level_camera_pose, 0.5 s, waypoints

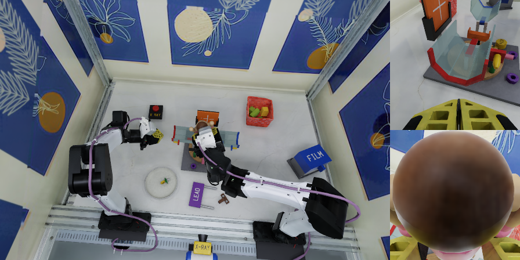R 53 687 416, -18 10 98, 94 -28 20, 45. L -127 816 464, 91 36 22, 23 2 -97, 0. Camera 946, 2 85 52, 100 -2 0
R513672354482510598594472520045 L468704366591536522523502403000

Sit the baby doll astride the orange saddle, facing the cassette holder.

R517679355506537593600494497030 L468704366591535522524500403000
